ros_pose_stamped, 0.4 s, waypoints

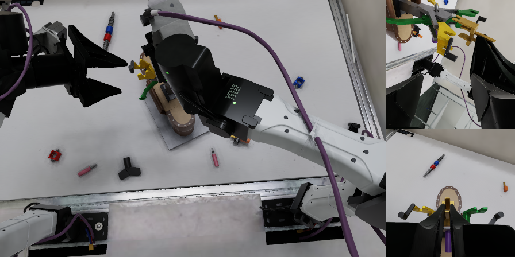R 325 20 312, 90 37 -24, 38 -92 2, 7. L 277 113 291, 36 -79 -49, 34 -38 86, 71. Camera -30 -28 804, 33 -1 -94, -7 -100 -1
right_pose: {position: {x: 0.3254, y: 0.0200, z: 0.3119}, orientation: {x: -0.770, y: -0.161, z: -0.608, w: 0.112}}
right_gripper: {position: 0.0069}
left_pose: {position: {x: 0.2767, y: 0.1127, z: 0.2909}, orientation: {x: 0.828, y: 0.245, z: 0.070, w: 0.500}}
left_gripper: {position: 0.0711}

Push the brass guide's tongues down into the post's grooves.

right_pose: {position: {x: 0.3264, y: 0.0201, z: 0.3072}, orientation: {x: -0.770, y: -0.162, z: -0.605, w: 0.120}}
right_gripper: {position: 0.0000}
left_pose: {position: {x: 0.2762, y: 0.1125, z: 0.2905}, orientation: {x: 0.828, y: 0.245, z: 0.068, w: 0.500}}
left_gripper: {position: 0.0715}
